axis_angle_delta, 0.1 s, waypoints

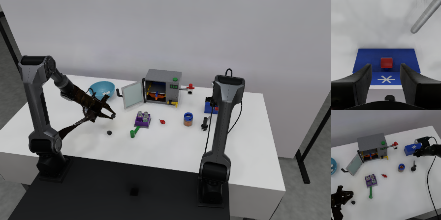R 497 -328 89, 47 2 -88, -3 100 0, 41. L 326 189 98, 23 -66 -72, -75 35 -56, 21. Camera -498 -229 888, 75 13 -65, 18 -98 0

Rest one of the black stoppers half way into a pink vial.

right position: 0.0 0.0 0.0; rotation: 0.14 -0.89 -0.44 0.5; gripper: 4.2
left position: -0.5 -2.0 0.5; rotation: -0.67 0.65 0.37 8.0; gripper: 1.6
